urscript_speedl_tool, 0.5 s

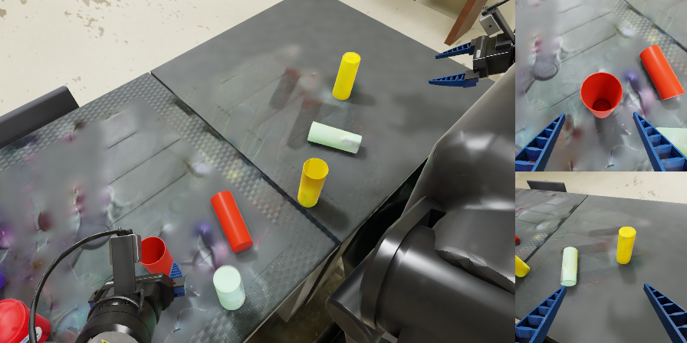R 446 533 654, -75 56 34, 43 3 90, 101. L -200 622 182, -12 71 70, 99 0 17, 89. Camera 767, 1 84 55, 100 -1 0

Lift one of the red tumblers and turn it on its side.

speedl(in_tool([0.000, 0.000, 0.000, 0.00, 0.00, 0.00]), a=5) # right
rq_move(0) # right
speedl(in_tool([0.001, 0.000, 0.047, 0.00, 0.00, 0.00]), a=5) # left
rq_move(34) # left
